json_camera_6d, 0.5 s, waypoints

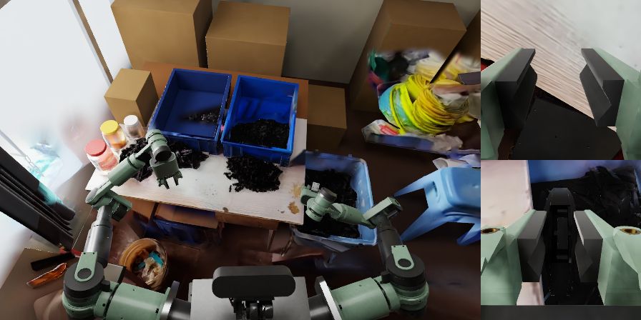R 321 130 1284, 22 -16 96, 95 27 -17, 18. L -304 105 1266, -2 56 83, 90 -35 26, 30. Camera 1188, 1 -56 -83
{"right": {"position": [0.321, 0.130, 1.284], "rotation": [0.230, -0.950, -0.212, 0.948, 0.268, -0.172], "gripper": 0.018}, "left": {"position": [-0.304, 0.105, 1.266], "rotation": [-0.434, -0.750, 0.500, 0.901, -0.349, 0.258], "gripper": 0.030}}

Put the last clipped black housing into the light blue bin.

{"right": {"position": [0.413, 0.135, 1.349], "rotation": [0.333, -0.916, -0.225, 0.892, 0.383, -0.239], "gripper": 0.014}, "left": {"position": [-0.304, 0.105, 1.266], "rotation": [-0.434, -0.750, 0.499, 0.901, -0.349, 0.259], "gripper": 0.032}}
